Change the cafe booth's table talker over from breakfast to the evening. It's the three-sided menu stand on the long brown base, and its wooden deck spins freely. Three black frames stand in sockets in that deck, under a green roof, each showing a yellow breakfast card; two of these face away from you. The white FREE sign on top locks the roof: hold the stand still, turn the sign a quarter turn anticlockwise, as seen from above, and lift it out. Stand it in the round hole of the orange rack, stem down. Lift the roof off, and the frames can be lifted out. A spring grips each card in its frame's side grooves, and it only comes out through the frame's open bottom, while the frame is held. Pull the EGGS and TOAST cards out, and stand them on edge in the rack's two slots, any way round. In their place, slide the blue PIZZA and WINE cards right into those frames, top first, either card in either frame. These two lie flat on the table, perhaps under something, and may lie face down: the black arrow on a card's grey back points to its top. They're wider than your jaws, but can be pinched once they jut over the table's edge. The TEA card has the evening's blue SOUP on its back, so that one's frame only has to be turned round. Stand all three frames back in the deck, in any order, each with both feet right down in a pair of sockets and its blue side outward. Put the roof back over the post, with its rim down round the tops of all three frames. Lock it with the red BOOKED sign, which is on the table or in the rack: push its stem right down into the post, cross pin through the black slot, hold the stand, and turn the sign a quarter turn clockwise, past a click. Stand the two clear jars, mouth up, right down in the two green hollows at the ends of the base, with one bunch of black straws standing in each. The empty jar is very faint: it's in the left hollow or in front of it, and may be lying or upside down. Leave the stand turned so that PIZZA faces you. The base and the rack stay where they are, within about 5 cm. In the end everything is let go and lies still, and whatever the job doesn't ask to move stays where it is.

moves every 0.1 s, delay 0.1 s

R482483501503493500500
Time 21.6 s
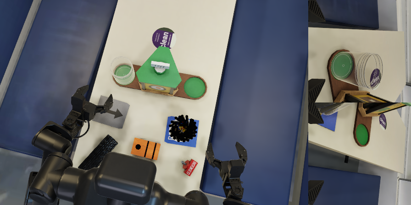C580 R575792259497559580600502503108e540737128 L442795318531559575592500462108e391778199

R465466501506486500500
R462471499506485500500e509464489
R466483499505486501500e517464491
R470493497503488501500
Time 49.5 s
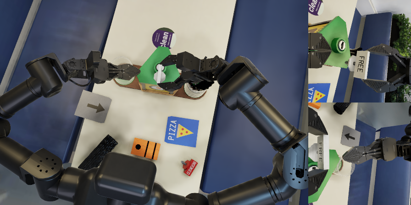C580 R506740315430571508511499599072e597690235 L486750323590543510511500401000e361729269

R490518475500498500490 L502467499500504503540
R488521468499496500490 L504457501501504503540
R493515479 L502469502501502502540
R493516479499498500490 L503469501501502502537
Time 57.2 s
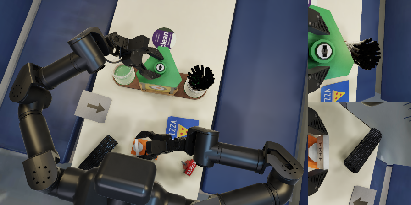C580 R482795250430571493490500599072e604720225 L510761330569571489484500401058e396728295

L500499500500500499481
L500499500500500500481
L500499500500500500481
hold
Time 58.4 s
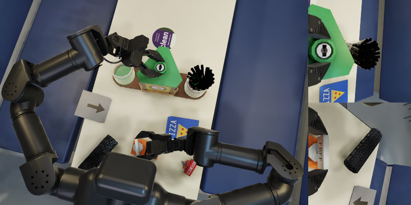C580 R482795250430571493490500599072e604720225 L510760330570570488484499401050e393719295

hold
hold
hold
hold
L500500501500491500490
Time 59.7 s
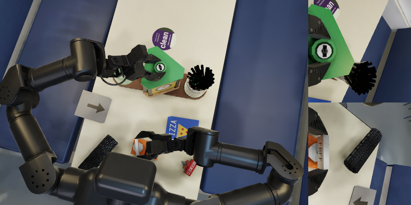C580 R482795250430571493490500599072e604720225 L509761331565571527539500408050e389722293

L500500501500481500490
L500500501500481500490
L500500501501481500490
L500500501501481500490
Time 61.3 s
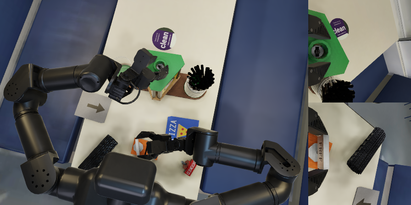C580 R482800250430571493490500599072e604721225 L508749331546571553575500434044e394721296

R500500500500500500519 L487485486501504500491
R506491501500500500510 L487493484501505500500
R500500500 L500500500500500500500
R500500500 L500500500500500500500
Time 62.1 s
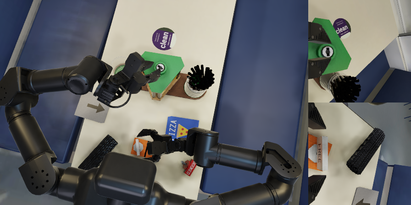C580 R483799249429570493490500599093e604721224 L503745326549571550571500430030e389719293

L501500498
L501500498
L501500498
L501500498
L502508497500499500540
L503515497500497500540
L503522497500497500536
L504523498500497500517
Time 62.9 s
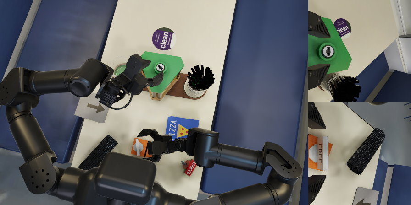C580 R483799249429570493490500599093e604721224 L504749326548570553574500432067e389721293

L506522502499498500507
L507519504
L506516507
L506513506
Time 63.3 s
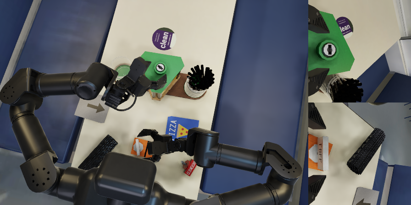C580 R483799249429570493490500599093e604721224 L506755327547570553575500434074e391725294

L505511505
L504509504
L503508504
L503508504
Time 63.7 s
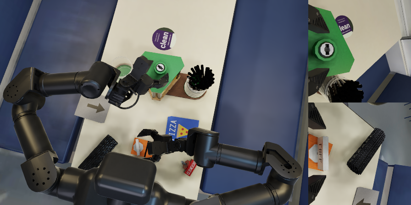C580 R483799249429570493490500599093e604721224 L508758329547570553575500434074e392726294

L503508504
L503508504
L502505502500499500460
L500503500500499500460
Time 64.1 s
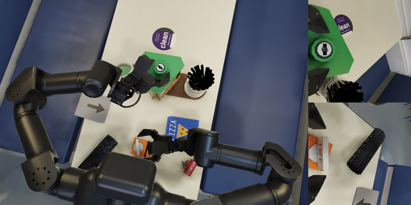C580 R483799249429570493490500599093e604721224 L509760330547570553575500434066e393726294

L500503499500500501464e500496501
L501503499500501501481e500496501
L500503499500501500481
L500503499499500500481
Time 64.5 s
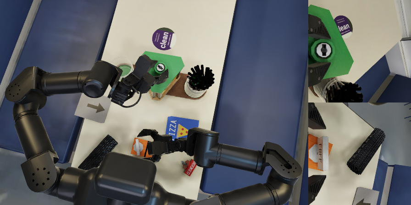C580 R483799249429570493490500599093e604721224 L509760331547570554575500434050e393726295

L500503498
L501503498
L500503499
L500503499
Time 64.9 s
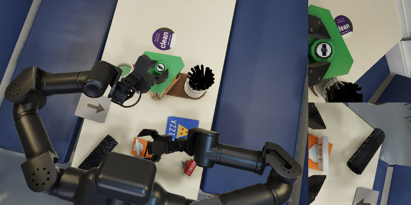C580 R483799249429570493490500599093e604721224 L509760331547570554576500435050e393726295

L500503499
L500503499
L500503499
L500503499
L500502499
L500498499
L500495499
L500492499
L500489499
L501475499
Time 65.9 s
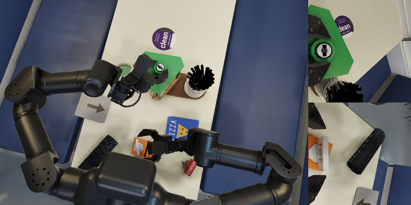C580 R483799249429570493490500599093e604721224 L509759331546571553576500435050e394724295

L501463499
L501469501
L493477492502503499490
L483479484501505500490
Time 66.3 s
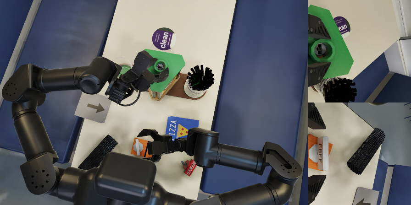C580 R483799249429570493490500599093e604721224 L509750329547572552575500434050e394720295

L488481489502504499490
L487489487502505499490
L479496479501507499490
L475496477501507499490
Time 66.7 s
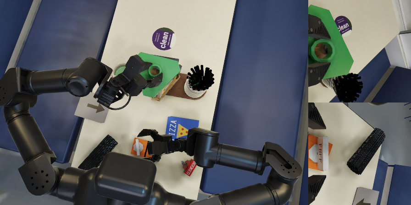C580 R483799249429570493490500599093e605720223 L501746321551571548568500427050e385718291

R506489501 L476497475501507499490
R513479502 L476497474501507499490
R515474505 L475497475501507500490e469492476
R514472509500502500500 L475498476502507500490e470492474
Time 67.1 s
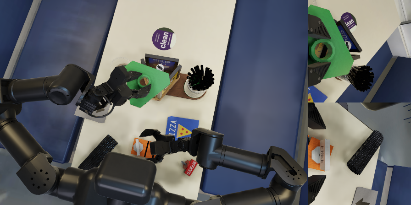C580 R486794249430571492489501599093e606718219 L492746312556571542561499421050e373717284

R513470512500504500500 L475500476502507500490
R512470514502504500500 L476501476502507500490
R507469517502507500460 L479508481501506500490
R503468522501510500460 L482516484501505499490
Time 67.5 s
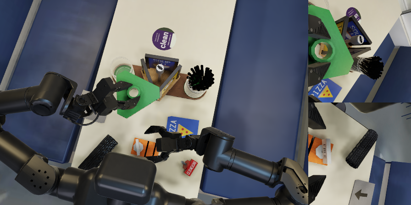C580 R491781253429570496497502600088e608713212 L481748301561571536551499414050e361715272

R502468525502511500460 L484521484501504500490
R502479518502507500465 L489513489
R501479518502507499479 L495517495501502500490
R501474522501511499488 L498526499
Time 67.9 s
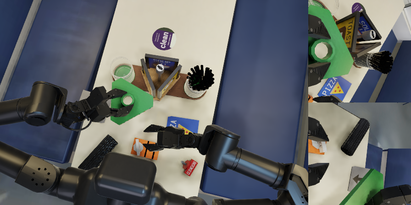C580 R492772260429571504508502600043e608709211 L477755296562571534547500412050e355715263

R500469528502512500500 L497535495
R500479519502507500500e498496507 L498523494
R501482520502508500500e498498509 L499523496499501500490
R500480523500512500500 L500529500
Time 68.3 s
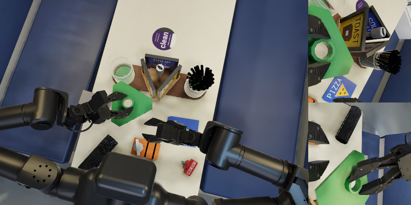C580 R492762269431571516524501597036e608705215 L476766296563570534546501411050e353718259

R500477526500513500500 L499537497
R500479527501512500500 L499537496
R501482528501513500500 L499537496499501500490
R501484526501513499500 L499536497
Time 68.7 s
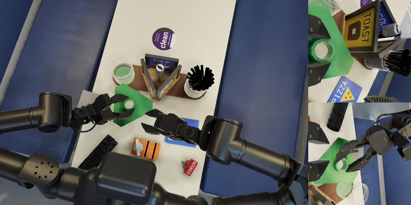C580 R493755279436571529543502590035e606702220 L476781296563570533545501411050e353721258

R501485527501513499500 L499536498
R500487529501514500500 L500537498
R500490525501512500500e494500516 L500532498
R501494527500514500500e492502520 L500531498499501500490
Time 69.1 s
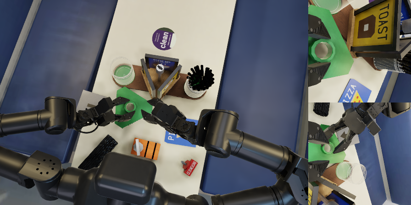C580 R494750289443571541558500582035e604699225 L476794295563570532545501411050e353725258

R500496533500518501500 L500531500
R500501535499519501500 L499531500
R501508533499519500500 L500528499
R500508519499511500500 L501515500
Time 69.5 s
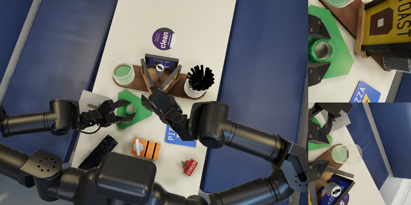C580 R496749305457570557580499561035e599700235 L476807295564570532544501410050e355729259

R498513515498509500500 L500505500
R501515522499513500500 L501499501
R500518520499512500500e488516520 L501499501
R500516516499509500500e491516516 L501499502
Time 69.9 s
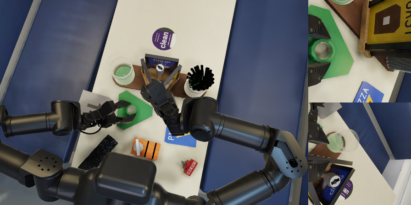C580 R497754313467571562588499548035e596702241 L476809295563571531544500410050e355731260

R499512513499507501500 L501499501
R499509511499506500500 L500499502
R500509508499505500500 L500499502
R499508506500504500500 L500499502
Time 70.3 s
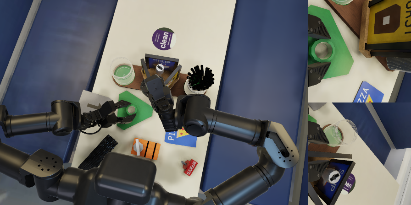C580 R497757317472571565591500540035e593705245 L476809295564571531544500410050e355731260

R500507505500503500500 L500499502
R500506504499503500500 L500499502
R501505505499503500500
R499505505499503500500
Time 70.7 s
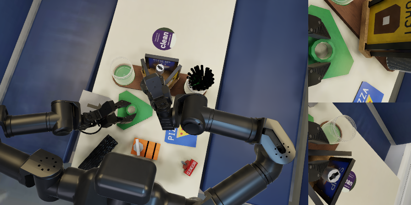C580 R497759319475571566593500536035e591707247 L476809295564571531544500410050e355731260

R500506505500503500500
R499504502
R500503500
hold
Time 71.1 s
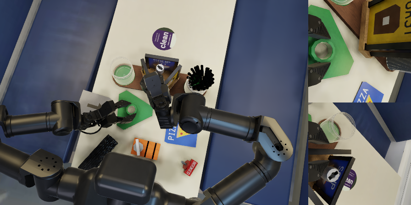C580 R497760321477571567594499534035e590708249 L476809295564571531544500410050e355731260

hold
R498509502
R497515504
R497517503
R498510501
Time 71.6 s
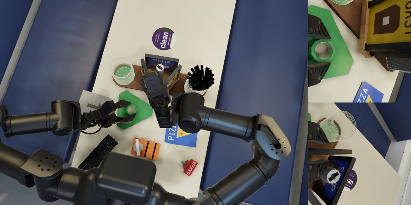C580 R497764322477571567594499533035e590709249 L476809295564571531544500410050e355731260

R498508501
R498507502
R498509502
R498508502
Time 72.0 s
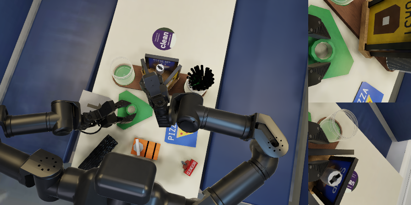C580 R496766323477571567594499533035e589711250 L476809295564570531544500410050e355731260

R498507501
R498507501
R498507502
R499505501
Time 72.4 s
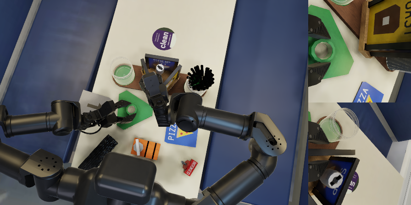C580 R496769323477571567594499533035e589712250 L476809295564570531544500410050e355731260

R499502500500500501465
R499501500500500501465
R500501499499500500475
R500501500499500500488
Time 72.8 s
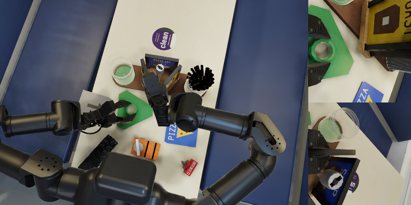C580 R495769324476571567594500533014e589713251 L476809295564570531544500410050e355731260

R500501500500500500487e500504499
R500501499500500500487
hold
hold
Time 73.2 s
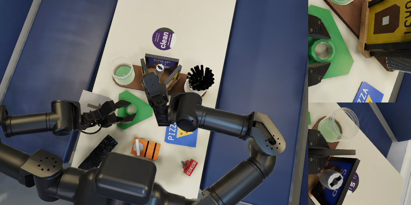C580 R495769324476571567594500533014e589713250 L476809295564570531544500410050e355731260

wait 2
R500495499 L500501500
R500489500 L500502500
R500484501 L500502499499499500526
R499480502 L500502498499500500526
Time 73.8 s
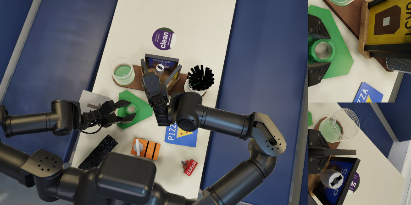C580 R496767323477572566594500534014e589712251 L476809295564570532545500410052e354730259

R494472501502499501490 L492487494499500500522
R488464499503498502490 L484471490500500500509
R492456504509494504490 L487459494503503494460
R499453508514489506490e519501479 L493456497504507489460
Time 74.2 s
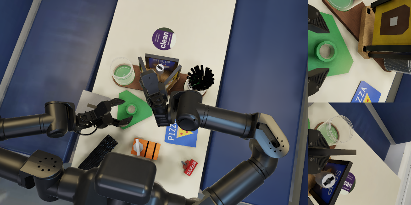C580 R493758322473570567593501537014e590709249 L472801294565569532544500410070e352725255

R509455509515489508490e527507468 L497463504505508487464
R511459506514490509490 L502468508506508485482
R516462499514490509490 L502474508505507484493
R519462493514489509490 L501476508504507485500
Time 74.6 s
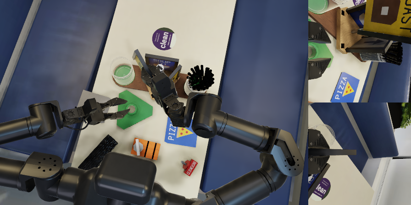C580 R494741324454551572585502553014e599709237 L473784295582550528533500405031e348717246

R524464485514490510490 L501477508504508485500
R526465480513490510490 L502475509504508484500
R527470477512490511490 L502476509503508484500
R526472478512490512490 L503476509503508484500
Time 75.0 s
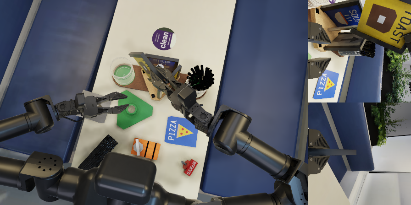C580 R503725315433526570572502569014e608711211 L474769299595524518519500402030e349720249

R524481481510490512490 L503476509502508484500
R521487485508490512490 L503476509501508483500
R518491490508490513490 L503475510501508483500
R517493493508490514490 L504476509500508484500
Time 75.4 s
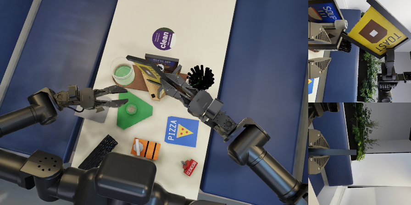C580 R510717307419503559559502581014e610712196 L476757302600498506506500400030e353727256

R514498495506490514490 L504475509500508484500
R512499497506490514490 L504473510500509483500
R509499497507489515490 L504473510500508483500
R509499498507489515490 L505472510499508483500
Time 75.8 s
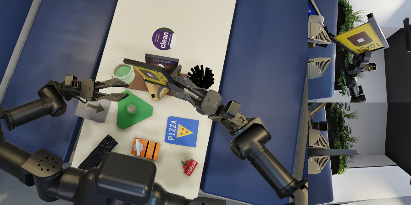C580 R514715305413483546546504589014e609715198 L477747305597477495495499400030e358735263

R508501499506490513490 L505474509498508484500
R507500499505492511490 L504479507499507487500
R506500499504494509490e495519514 L503483506499505490500
R503500500502497505490e497514507 L502491504499502495500
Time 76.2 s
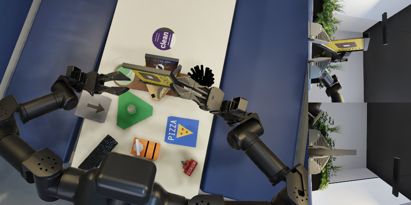C580 R518715303412463530532503595014e608722207 L478735309588455486484499401030e367742270

R503498501502497505490 L502492502499502495500
R503496499503496505490 L501491503499503494500
R503497500503497505490 L503492502499503495500
R503497500503498504490 L502494502499502496500
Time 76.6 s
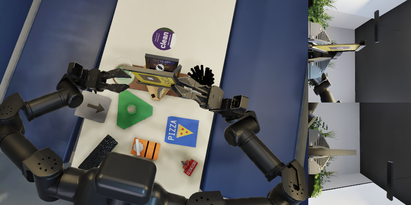C580 R519714303414457526527503596014e607726210 L479732310584449484481499402030e370745272

R502498500502498503490 L501494502500502496500
R502498500502498503490 L501495502500502497500
R502497500502498503490 L502495502499502497500
R502497500502498503490 L502495502499502497500
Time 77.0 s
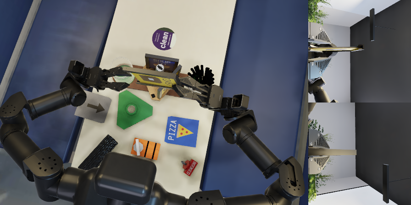C580 R519714302414453522524502597014e606728212 L479730310581445482479500402030e372746273

R502497500502498503490 L502496501499502498500
R501498500
R500498500
R501497500
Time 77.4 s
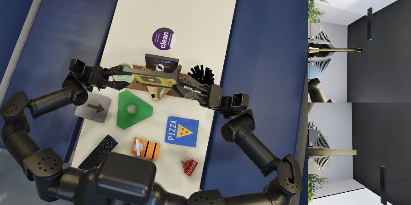C580 R520714302415451520522501598014e605729214 L479728311580443481477500403030e373747274

R501497500
R500497500
R500497500
R501497500
R501497500
R500497500
R500497500
R500497500
R500497500
R501497500
R500498500
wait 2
L507494499
L515487497
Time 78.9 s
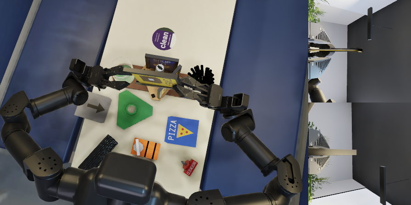C580 R520714302415450520522501598014e605729214 L480728311580443482477499403030e373746274

L519483495501500501500
L519483495
L518482496500499501500
L519482495
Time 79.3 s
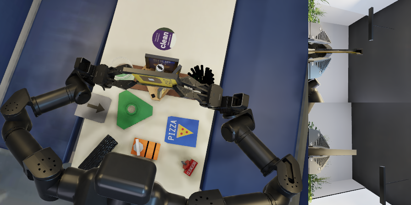C580 R520714302416450520522501598014e605729214 L487722310581444482478499402030e375746276

L510489496501500500470
L503496497501501500470
L500499499500500500479
hold
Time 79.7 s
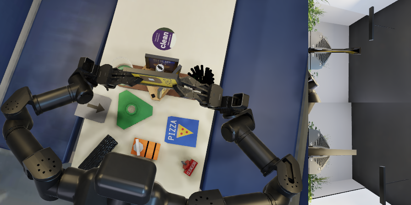C580 R520714302416450520522501597014e605729214 L491719309581445482478500402004e376745277

hold
hold
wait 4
R502500500 L498500500
R504499500 L497501501
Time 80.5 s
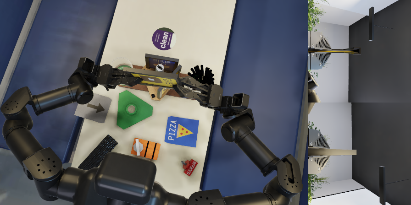C580 R520714302416450519522501598014e606729214 L491719309581444482478499402004e375745277

R508498499 L494501502
R512497498 L491502503
R517496498 L487503504
R520495497 L484504505
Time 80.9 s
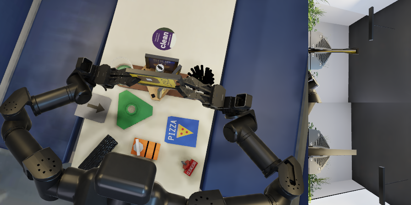C580 R523713301415450519521501598014e606728212 L488719309581444482478499403004e374744276

R523495497 L482505506
R524495497 L482505506
R524495497 L482505505
R523495497 L481505505
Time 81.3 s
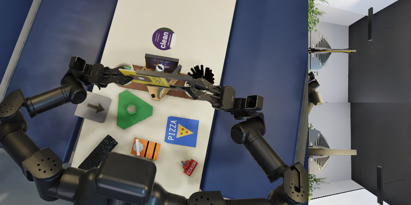C580 R532710299416450519521501598014e608725208 L480721311581444482478499402004e371743274

R515497498 L488503504
R513497499 L491503504
R514497498 L490503503
R514497498 L489503504
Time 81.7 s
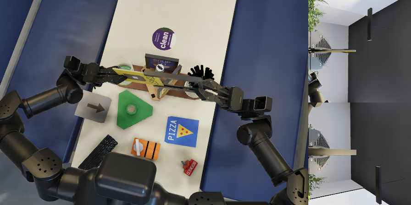C580 R537709298416450519522501598014e608723205 L476722312581444482478499402004e369742273

R510498499 L492502503
R508499499 L494501503
R508499500 L494502502
R508499500 L494502502
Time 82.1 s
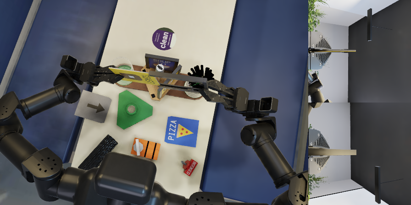C580 R541708297416450519522500598014e609721203 L473723312581444482478499402004e368742272

R507499499 L494502502
R507499499 L495501503
R507499500 L495501503
R506499500 L496501502
